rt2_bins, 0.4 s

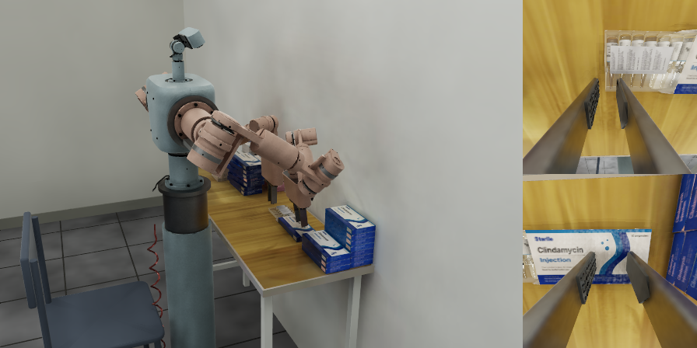R 406 -112 55, 17 -1 -99, -3 -100 0, 38. L 388 120 54, 1 0 -100, -2 -100 0, 21. Camera -383 -1654 871, 35 87 -34, 93 -38 0

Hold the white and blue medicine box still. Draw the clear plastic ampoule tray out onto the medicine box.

0 128 129 125 128 128 128 143 129 128 126 128 128 128 191
